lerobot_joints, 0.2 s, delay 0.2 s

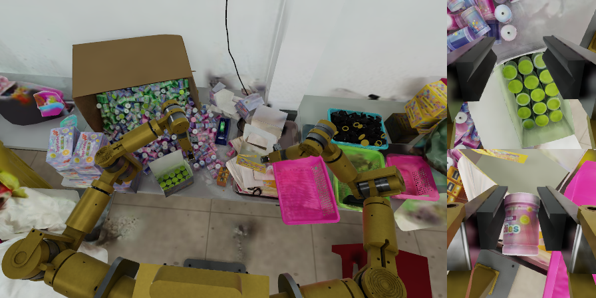R joints -15 59 47 -92 61 109 41, 521 -203 249, 34 22 -92, 33 -94 -10, 25. L joints -4 90 -14 -43 -82 97 13, 535 144 200, 5 -10 -99, -94 -34 -1, 41. Camera -6 -38 1243, 49 3 -87, 9 -100 2
{"right_j1.pos": -15.2, "right_j2.pos": 59.2, "right_j3.pos": 47.0, "right_j4.pos": -92.1, "right_j5.pos": 60.7, "right_j6.pos": 109.0, "right_j7.pos": 40.8, "right_grip.pos": 28, "left_j1.pos": -3.7, "left_j2.pos": 89.9, "left_j3.pos": -14.5, "left_j4.pos": -42.6, "left_j5.pos": -81.8, "left_j6.pos": 97.2, "left_j7.pos": 12.6, "left_grip.pos": 45}

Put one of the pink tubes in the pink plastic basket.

{"right_j1.pos": -21.7, "right_j2.pos": 43.6, "right_j3.pos": 50.7, "right_j4.pos": -99.3, "right_j5.pos": 62.2, "right_j6.pos": 107.6, "right_j7.pos": 37.9, "right_grip.pos": 0, "left_j1.pos": 7.4, "left_j2.pos": 89.1, "left_j3.pos": -11.8, "left_j4.pos": -39.8, "left_j5.pos": -77.1, "left_j6.pos": 83.8, "left_j7.pos": 12.4, "left_grip.pos": 45}
